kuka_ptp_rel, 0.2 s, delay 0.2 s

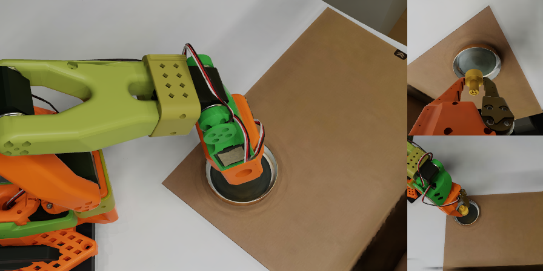R joints -11 -24 47 51 92, 174 40 46, 25 5 -97, -19 98 0, 23. Camera 119 -178 536, 3 45 -89, 100 -8 -1

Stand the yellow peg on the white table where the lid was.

PTP_REL {A1 -10.54, A2 1.84, A3 -1.96, A4 -0.02, A5 -0.03}
GRIP(0.0)
